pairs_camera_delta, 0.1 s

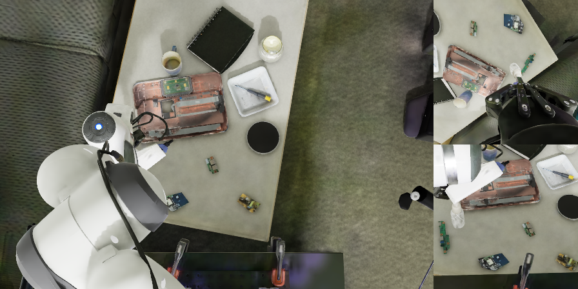R -246 16 1331, 0 15 99, -81 58 -9, 0. Camera 1470, 0 -15 -99

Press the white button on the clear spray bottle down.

position x=+1 y=+2 z=+8 rotation rx=+0.0 ry=+0.0 rz=+0.5
